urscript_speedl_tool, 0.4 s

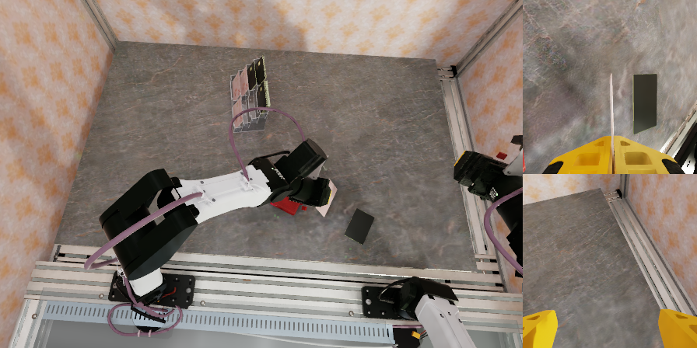R 436 499 219, 31 58 75, 93 0 -38, 66. L 166 703 221, 67 74 1, 68 -62 -38, 0. Camera 780, 1 93 37, 100 -1 0

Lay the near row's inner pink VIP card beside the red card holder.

speedl(in_tool([0.000, 0.000, 0.000, 0.00, 0.00, 0.00]), a=5) # right
rq_move(73) # right
speedl(in_tool([-0.004, -0.018, 0.016, 0.00, 0.01, 0.00]), a=5) # left
rq_move(255) # left
